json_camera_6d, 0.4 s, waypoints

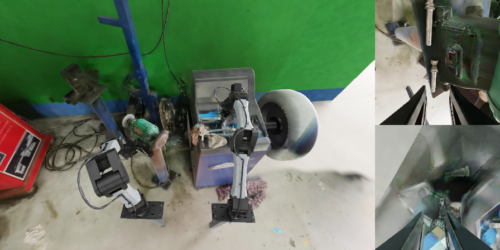R 267 -111 1015, -4 12 99, 69 73 -6, 27. L -312 150 917, 29 16 94, 53 -85 -2, 30. Camera 1676, 0 -62 -79
{"right": {"position": [0.267, -0.111, 1.015], "rotation": [0.727, -0.678, 0.109, 0.685, 0.726, -0.058], "gripper": 0.027}, "left": {"position": [-0.312, 0.150, 0.917], "rotation": [-0.794, -0.507, 0.336, 0.532, -0.847, -0.020], "gripper": 0.030}}

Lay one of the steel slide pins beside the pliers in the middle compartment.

{"right": {"position": [0.267, -0.111, 1.015], "rotation": [0.730, -0.674, 0.115, 0.682, 0.729, -0.059], "gripper": 0.028}, "left": {"position": [-0.316, 0.154, 0.929], "rotation": [-0.822, -0.472, 0.318, 0.507, -0.861, 0.033], "gripper": 0.029}}
